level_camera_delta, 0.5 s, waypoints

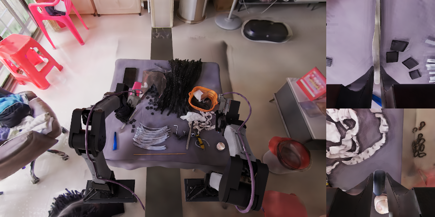R 283 815 373, 14 83 54, 99 -10 -10, 18. L -219 871 428, 9 98 16, 85 1 -52, 9. Camera 886, -1 86 51, 100 1 0

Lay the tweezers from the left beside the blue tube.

R505532486498506498487 L500500500500500500491
